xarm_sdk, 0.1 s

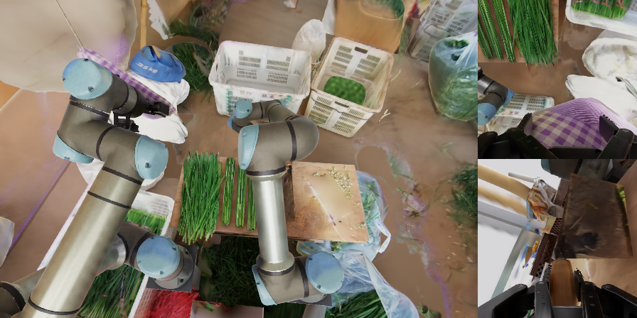R 445 -173 103, -59 -80 -12, -21 29 -93, 33. L 375 313 438, 51 0 -86, -1 100 0, 88. Camera -127 2 1028, 52 3 -85, 8 -100 1
right.set_servo_cartesian([444.7, -172.6, 102.6, -97.2, -19.6, 146.3])
right.set_gripper_position(324)
left.set_servo_cartesian([374.7, 313.1, 438.2, -179.8, 30.4, -179.5])
left.set_gripper_position(850)

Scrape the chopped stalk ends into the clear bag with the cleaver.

right.set_servo_cartesian([444.2, -178.3, 97.1, -101.3, -21.9, 147.7])
right.set_gripper_position(3)
